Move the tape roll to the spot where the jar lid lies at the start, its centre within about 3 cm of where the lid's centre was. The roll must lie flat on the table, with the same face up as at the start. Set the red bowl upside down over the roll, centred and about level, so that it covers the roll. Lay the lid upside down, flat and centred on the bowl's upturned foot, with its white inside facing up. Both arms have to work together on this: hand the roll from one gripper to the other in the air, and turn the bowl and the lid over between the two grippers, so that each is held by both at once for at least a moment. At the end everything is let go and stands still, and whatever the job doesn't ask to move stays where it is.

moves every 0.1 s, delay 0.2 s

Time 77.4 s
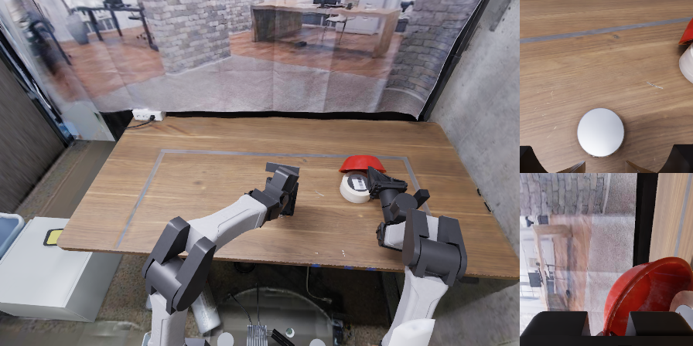C548 R593669406505489599500599511006 L519682377521567571597496475044

R494504496502497501494 L489523496493498507500
R494507496501497501494 L489523496493498507500
R494509496501497501494 L490523496493498507500
R494511497500497501494 L490523496493498507500
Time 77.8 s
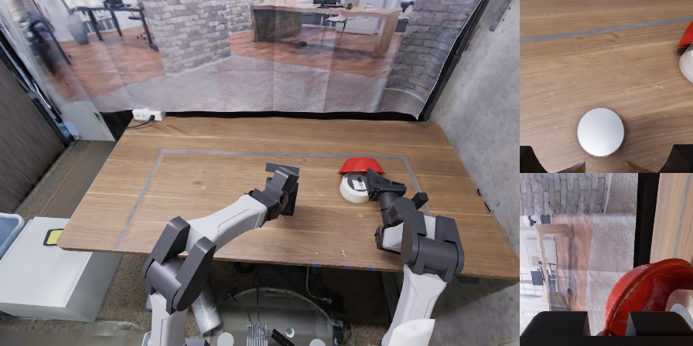C548 R593670405505485599500599515006 L519682377521567571597496475044

R494512497499497501494 L490523496493498507500
R494514497498497501494 L489523496493498507500
R495513498497497502494 L490523496493498507500
R495513498496497502494 L490521496494498507500
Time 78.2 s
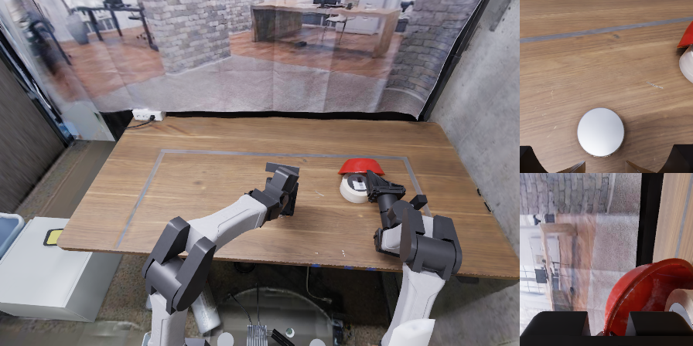C548 R593671405505483598501598517006 L519683377521568570597496475044

R494512499496496502494 L490517497495498506500
R494512499496497502494 L491514498496498505500
R495512500496497502494 L492514498496498505500
R495512500496497502494 L492514498496498505500
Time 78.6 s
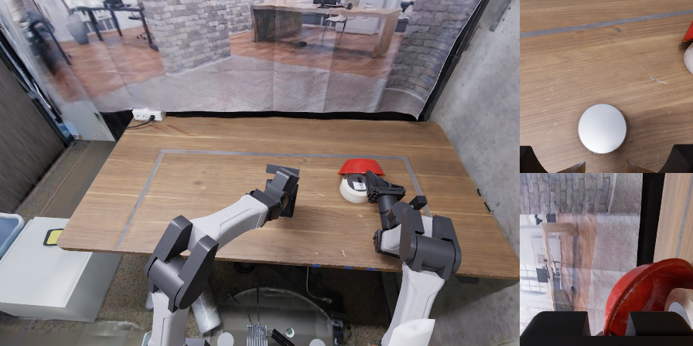C548 R593671404505482598501598518006 L519684377520569569597497475044

R495512500496497502494 L492514498496498505500
R495512500495497502494 L492514498496498505500
R495512500495497502494 L492514498496498505500
R495512500495497502494 L493513498496498504500
R495512500495497502494 L493510498497499504500
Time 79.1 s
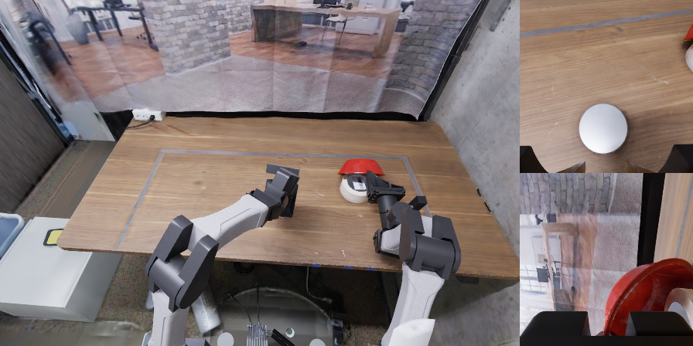C548 R593671404505482598501598518006 L518685377518570569597498476044

R495512500495497502494 L494509499497499503500
R495512500495497502494 L494509499498499503500
R496511500496497502494 L495509499498499503500
R497510500496498501494 L495508499498499503500
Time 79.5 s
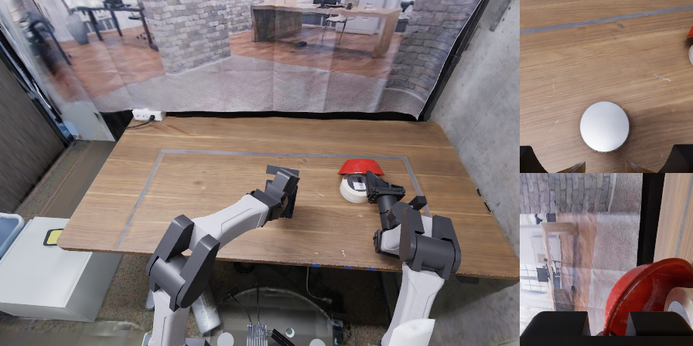C548 R592671404504482598501598518006 L518686377518571569597498476044

R498510501496499501494 L494509499497499503500
R499509501497499500494 L495509499497499503500
R500508501497500500494 L495508499498499503500
R500508501497500500494 L495509499498499503500
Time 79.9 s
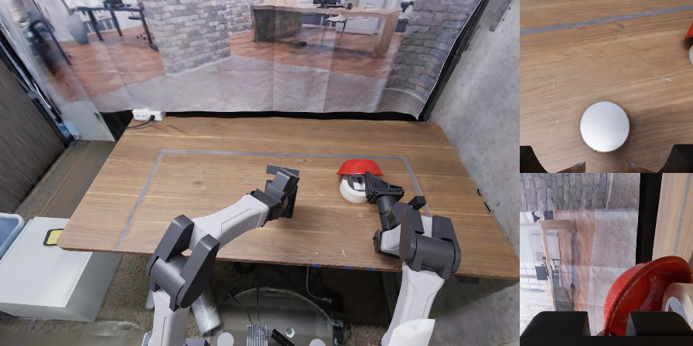C548 R592672404502483598499599517006 L518686377518571569597499476044

R500507501 L495509499498499503500
R501507501 L495509499498499503500
R501507501 L495509499498499503500
R500507501 L495509499498499503500
R500506501 L495508499498499502500
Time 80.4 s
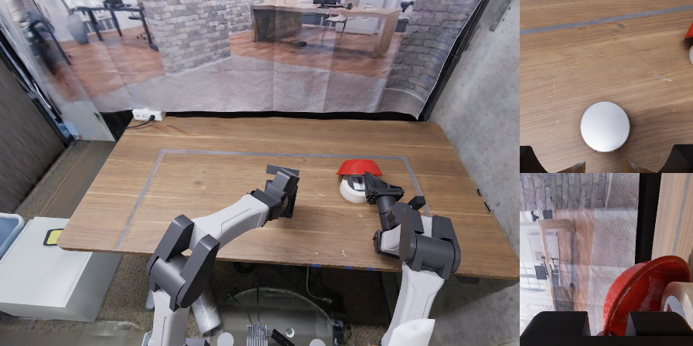C548 R591672404502483599499599517006 L518686377517571569597499476044

R500505501 L496506498498499502500
R501503500 L497503498
R501502500 L497502499
L498501499
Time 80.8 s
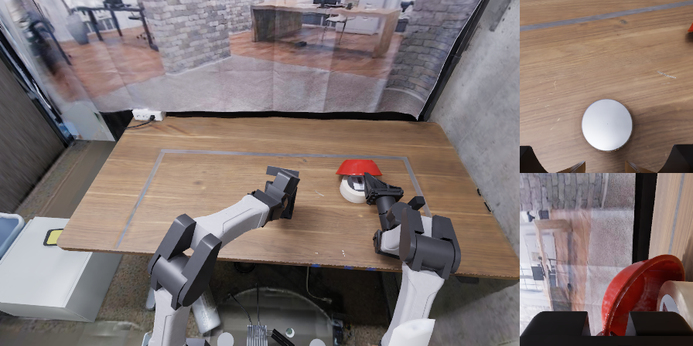C548 R591673404502485599499599515006 L517687376516572568597500477044

L498501500
L498501500
L499501500
hold
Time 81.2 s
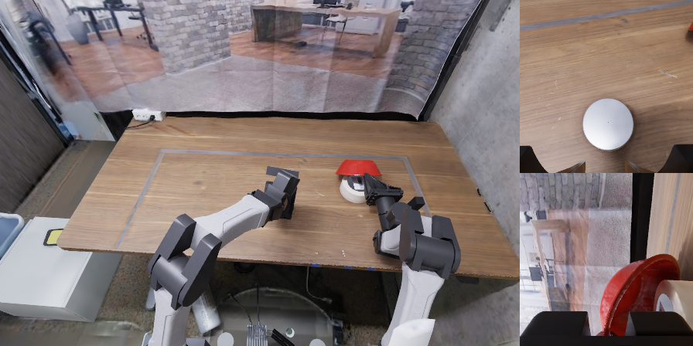C548 R591674404502486599498599514006 L517688376515572568597501477044

R501498494498500500516 L501503508498500500500
R501498488496499500516 L503504517
R501497484494498499533 L506506530498501501500
R502485484497497498515 L507507536497501501500
R502470490503498497509 L503506529496501501500
R500469491501498496511 L501507528496501501500
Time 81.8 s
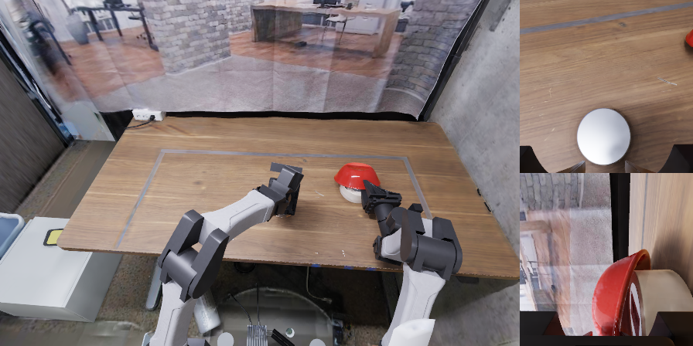C548 R591682400501498600496600502036 L520689382515572568597501477044

R499477490496499496514 L501509528495502502500
R499483490494499497507 L503509527495502501500
R501487490491499497511 L503511530494502502500
R502492489488499497515 L501513530493502503500
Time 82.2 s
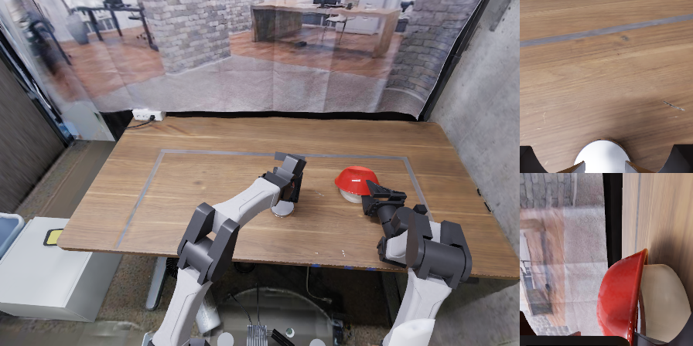C548 R591681396500506600496600494053 L524690396515572568598500478044

R502492491491499497507 L500511521494502502500
R501497495492500497500 L498511512496502501500
R500503499493500497500 L497511505497502501500
R500505501493500498500 L500514508500502499500
